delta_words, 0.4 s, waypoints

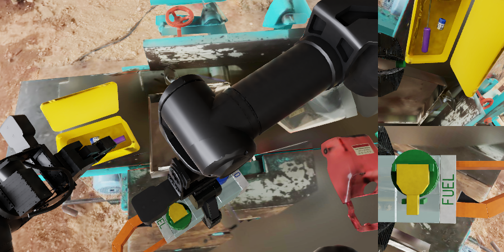R 10 669 163, -5 100 -2, -55 -1 84, 86. L -194 634 291, 30 72 62, 70 -61 36, 12. Camera 757, 0 88 48, 100 0 0

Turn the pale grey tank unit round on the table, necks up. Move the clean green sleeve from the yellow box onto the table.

R left 1 down 58 near 7 tipnear 1 cw 3 close 41 L right 72 up 20 near 31 tipaway 6 cw 4 tipright 26 close 12
